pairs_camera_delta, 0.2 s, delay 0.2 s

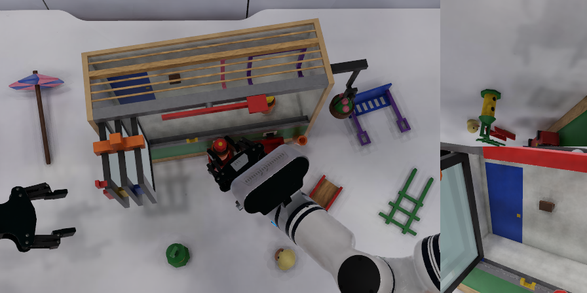R 5 7 789, -52 -45 73, 78 -60 18, 28. L -234 99 730, 84 -6 54, -31 -87 38, 54. Camera 868, 0 -30 -96

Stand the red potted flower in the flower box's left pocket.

R: position x=-2 y=+3 z=+2 rotation rx=-0.1 ry=-0.2 rz=-0.2 grip=-11 | L: position x=+0 y=+0 z=+0 grip=+1
